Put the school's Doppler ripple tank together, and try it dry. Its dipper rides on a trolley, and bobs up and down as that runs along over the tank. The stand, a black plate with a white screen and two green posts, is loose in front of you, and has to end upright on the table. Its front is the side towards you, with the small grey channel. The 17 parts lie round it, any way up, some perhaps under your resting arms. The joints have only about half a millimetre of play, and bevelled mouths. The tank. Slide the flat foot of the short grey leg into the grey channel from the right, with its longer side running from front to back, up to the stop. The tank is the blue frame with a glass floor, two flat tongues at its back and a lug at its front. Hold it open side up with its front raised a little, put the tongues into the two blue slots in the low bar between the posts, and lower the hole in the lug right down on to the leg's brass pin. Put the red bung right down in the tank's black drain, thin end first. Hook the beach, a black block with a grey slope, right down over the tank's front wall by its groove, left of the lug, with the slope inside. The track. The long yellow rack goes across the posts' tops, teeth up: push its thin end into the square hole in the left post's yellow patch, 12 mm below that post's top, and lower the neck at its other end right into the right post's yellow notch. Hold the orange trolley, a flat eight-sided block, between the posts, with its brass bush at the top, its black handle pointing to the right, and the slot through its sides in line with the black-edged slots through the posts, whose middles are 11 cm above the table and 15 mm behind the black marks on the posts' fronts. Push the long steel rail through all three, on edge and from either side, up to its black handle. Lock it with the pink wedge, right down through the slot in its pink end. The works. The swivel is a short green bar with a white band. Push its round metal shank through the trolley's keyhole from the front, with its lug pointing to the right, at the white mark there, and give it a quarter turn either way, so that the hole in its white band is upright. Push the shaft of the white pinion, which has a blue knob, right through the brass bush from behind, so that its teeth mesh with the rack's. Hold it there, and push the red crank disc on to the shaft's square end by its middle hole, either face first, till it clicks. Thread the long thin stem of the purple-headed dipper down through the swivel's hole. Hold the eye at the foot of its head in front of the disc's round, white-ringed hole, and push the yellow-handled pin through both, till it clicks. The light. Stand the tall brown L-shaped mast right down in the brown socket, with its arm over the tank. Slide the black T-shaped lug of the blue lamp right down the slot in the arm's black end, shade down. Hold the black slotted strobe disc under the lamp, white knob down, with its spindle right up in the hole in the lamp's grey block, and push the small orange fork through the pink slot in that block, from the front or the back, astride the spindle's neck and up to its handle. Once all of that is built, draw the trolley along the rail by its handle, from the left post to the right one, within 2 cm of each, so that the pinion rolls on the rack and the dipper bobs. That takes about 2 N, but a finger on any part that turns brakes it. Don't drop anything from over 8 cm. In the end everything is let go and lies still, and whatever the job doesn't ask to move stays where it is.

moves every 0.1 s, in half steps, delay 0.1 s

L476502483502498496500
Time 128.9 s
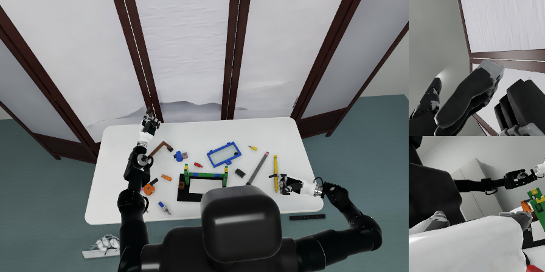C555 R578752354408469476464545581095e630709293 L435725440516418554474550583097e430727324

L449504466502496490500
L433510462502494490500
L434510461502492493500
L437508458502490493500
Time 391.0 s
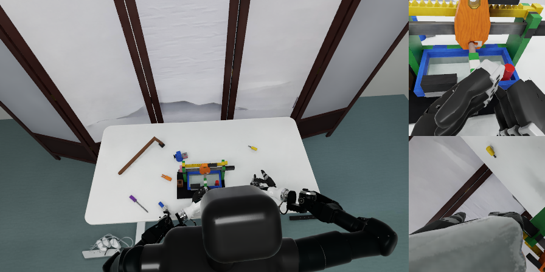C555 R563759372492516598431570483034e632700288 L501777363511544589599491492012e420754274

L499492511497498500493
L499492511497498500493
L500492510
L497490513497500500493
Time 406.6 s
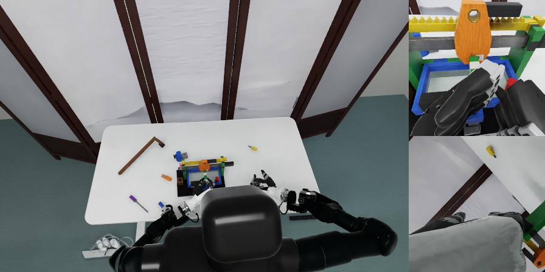C555 R563759372492516598431570483035e632700288 L501776373506538592600494496012e424756280

hold
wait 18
L500496500500500500514
L500492503
L498494504489500499496
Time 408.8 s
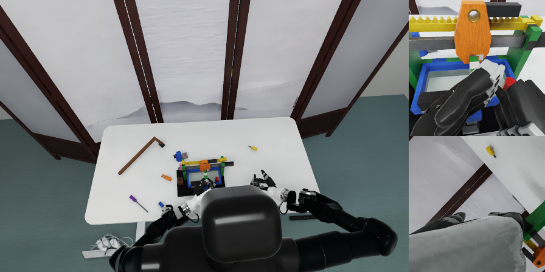C555 R563759372492516598431570483035e632700288 L501775373507538592600494495014e424756280

L495504504477500501492
L495504504476500502500
L495504504474500503500
L495502504486500501500
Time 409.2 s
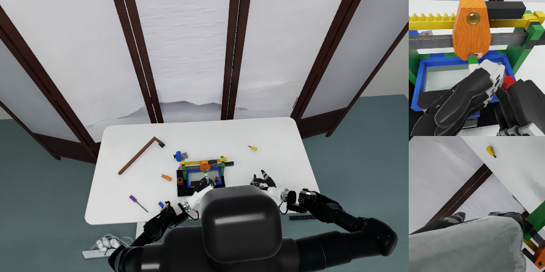C555 R563759372492516598431570483035e632700288 L502775373507552585600493496011e424755281

L495502504
L494504502
L494506502
L494506502
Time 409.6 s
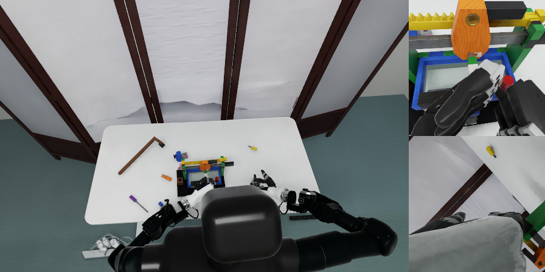C555 R563759372492516598431570483035e632700288 L502775373508555583600493495011e423755282

L494506502
L494504502
L496502501
hold
hold
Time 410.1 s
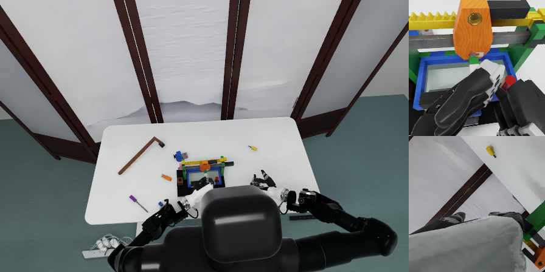C555 R563759372492516598431570483035e632700288 L501775373507555583600493496011e423755282

hold
L499504498500500500509
L500508497500500500509
L500512497
L502512496
L502512496
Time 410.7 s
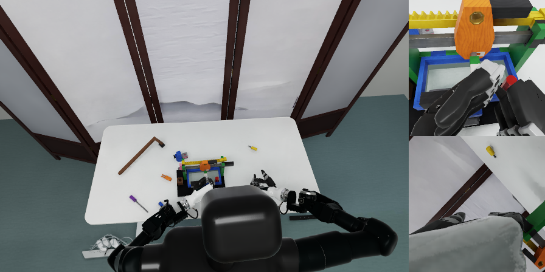C555 R563759372492516598431570483035e632700288 L501775374507554584600493496013e423755281

L502510496
L502510496
L502510496
L502508496
L500508497
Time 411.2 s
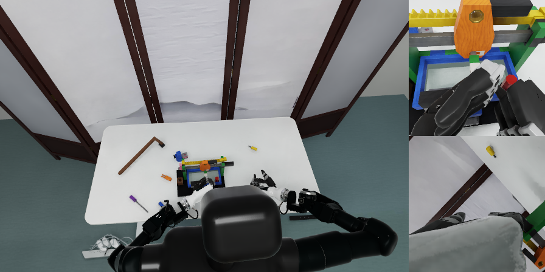C555 R563759372492516598431570483035e632700288 L501776373507554584600493496014e423755281

hold
L501494502
L501494502
L501494502
L500496500
hold
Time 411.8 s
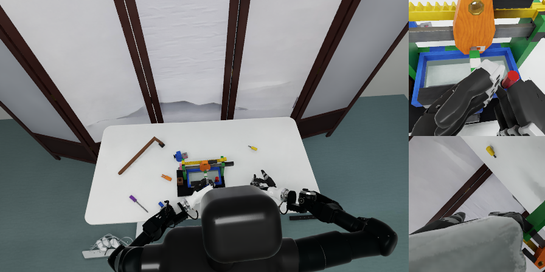C555 R563759372492516598431570483035e632700288 L501777373507555583600493496014e423755281

hold
hold
hold
L500500500500500500484
L500500500500500500484
